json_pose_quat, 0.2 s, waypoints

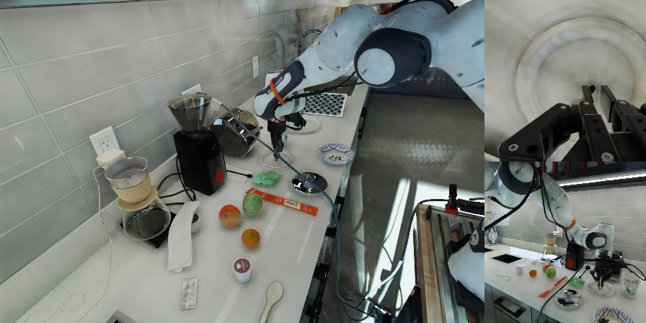R 635 -310 32, 0 0 -100, -58 82 0, 16. Camera 303 535 593, 43 -72 -54, -88 -47 -7
{"arm": {"position": [0.635, -0.310, 0.032], "rotation": [0.000, 0.303, -0.953, 0.002], "gripper": 0.016}}

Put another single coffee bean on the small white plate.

{"arm": {"position": [0.605, -0.325, 0.075], "rotation": [0.000, 0.303, -0.953, -0.001], "gripper": 0.015}}
